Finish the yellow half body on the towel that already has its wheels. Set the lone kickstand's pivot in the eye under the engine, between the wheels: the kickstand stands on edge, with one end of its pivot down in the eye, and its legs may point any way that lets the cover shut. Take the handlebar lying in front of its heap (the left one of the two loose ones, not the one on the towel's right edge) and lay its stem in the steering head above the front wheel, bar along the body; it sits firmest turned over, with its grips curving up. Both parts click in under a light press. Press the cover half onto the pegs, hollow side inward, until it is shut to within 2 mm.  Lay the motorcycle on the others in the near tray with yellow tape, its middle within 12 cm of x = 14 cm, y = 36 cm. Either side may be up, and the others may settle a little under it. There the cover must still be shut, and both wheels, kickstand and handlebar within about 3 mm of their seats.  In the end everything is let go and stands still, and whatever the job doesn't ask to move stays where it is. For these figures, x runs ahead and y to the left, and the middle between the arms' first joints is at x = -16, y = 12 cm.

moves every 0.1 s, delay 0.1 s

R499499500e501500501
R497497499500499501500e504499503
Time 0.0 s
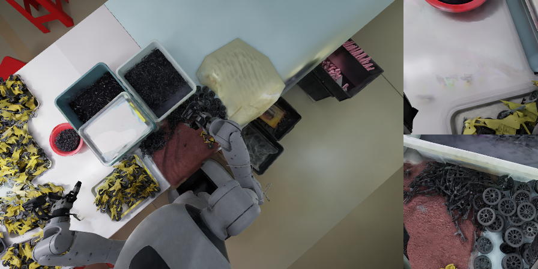C587 R486694293435560547557497582121e557682195 L337690203467557575590497543121e422685123

R493493498500497503500e508497506
R489489498500496504500e513495510
R486486497500495505500e517492513
R483484494500493506500e520490516
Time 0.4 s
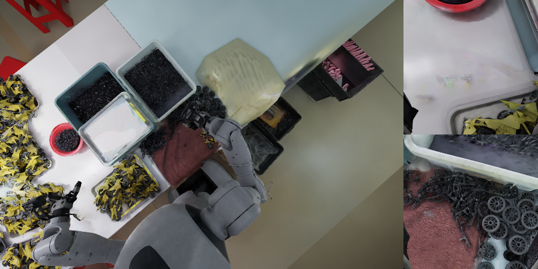C587 R482689292429555544553501585121e561680199 L337690203467557575590497543121e422685123

R481483492499492507500e523487519
R480482490497491507500e525484523
R479481487496491507500e526481526
R478480484495491507500e527477529
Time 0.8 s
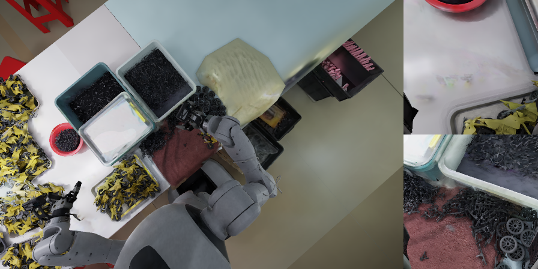C587 R473680288418547533542510590121e570674207 L337690203467557575590497543121e422685123

R477482481493490506500e526473532
R477483479492490506500e524470535
R477484478490490505500e522466537
R478488476487491503500e519462539
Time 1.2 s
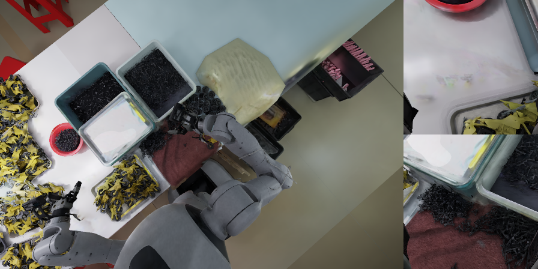C587 R464672280410541518529524593121e579664218 L337690203467557575590497543121e422685123

R479491477486493502500e515459541
R480495476485494500500e510456541
R481500477483495498500e504454542
R482505478483496495500e498453543
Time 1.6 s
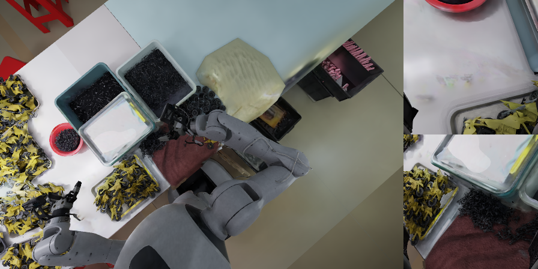C587 R454667269408538499519549585121e583645237 L337690203467557575590497543121e422685123

R484511479483498492500e492452542
R485516480483500490500e486452541
R488522481483502488500e480452539
R491528482485503485500e474453537
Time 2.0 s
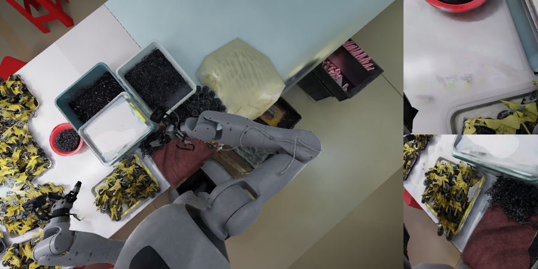C587 R448671263411545489525565571121e580629251 L337690203467557575590497543121e422685123

R494534482486503483500e468455535
R499537484488504481500e463457531
R504539487491506479500e459460527
R509541486493506478500e456464523
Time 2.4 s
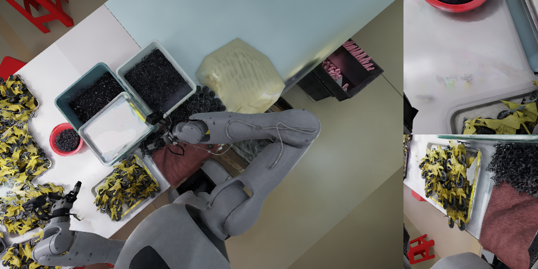C587 R446683256423563485547570554121e567612264 L337690203467557575590497543121e422685123

R515543486495505477500e453468520
R519543488497505477500e452472516
R523541489499505477500e451476512
R527538490500504478500e452479509
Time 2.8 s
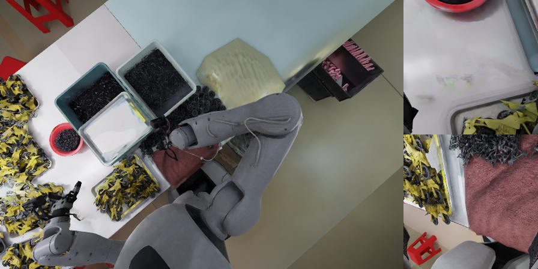C587 R452700252445583487572555543121e549599271 L337690203467557575590497543121e422685123

R529534492502503479500e453482505
R530530495503503479500e455486503
R530525496503502480500e458489500
R529521498504501482500e461491498
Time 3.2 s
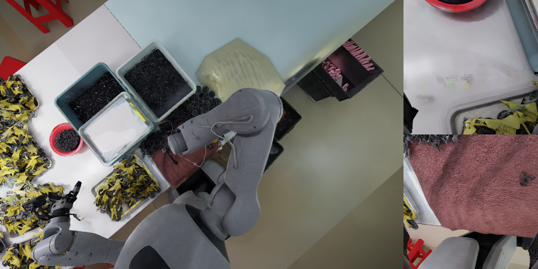C587 R465714249475596492589527538121e529592273 L337690203467557575590497543121e422685123

R527517499505501484500e465493497
R525514499505501486500e470495497
R521510499504500489500e475497496
R517507499503500491500e480497496
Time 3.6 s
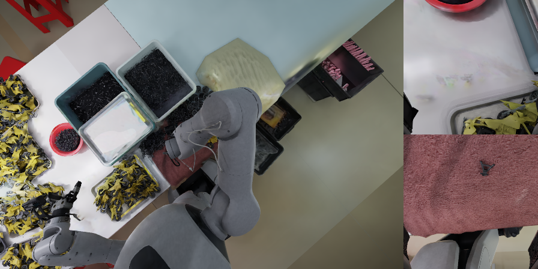C587 R475719248494600498593506537121e517590272 L337690203467557575590497543121e422685123

R513505500502500493500e486498497
R508503500501499496500e492500498
R504502501e497500499
R502501501
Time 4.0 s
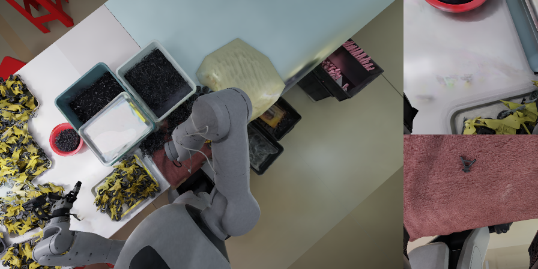C587 R478721248500600500593500538121e512589271 L337690203467557575590497543121e422685123

hold
hold
hold
R498507503500504500470
R496514505500508500470
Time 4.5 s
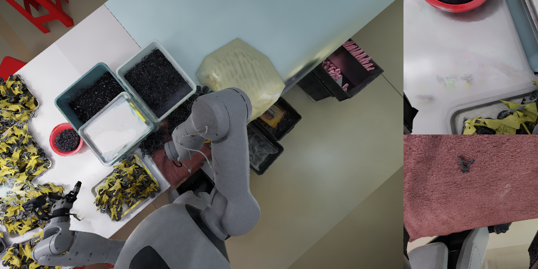C587 R479721249500600500593500537116e512590271 L337690203467557575590497543121e422685123

R495516504500509500460
R495513503500507500467
R495510502500505500479
R497506501500503500493
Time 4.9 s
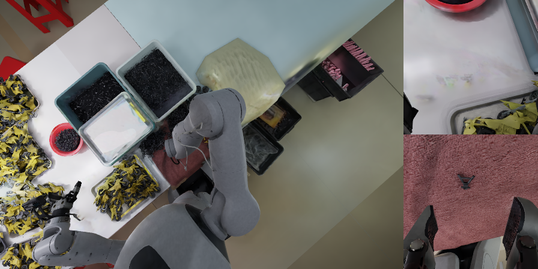C587 R477727251501600501596499526065e510595273 L337690203467557575590497543121e422685123

R497505501500503501469
R497505501500503501470
R497505501500503500482
R497505501499503500500
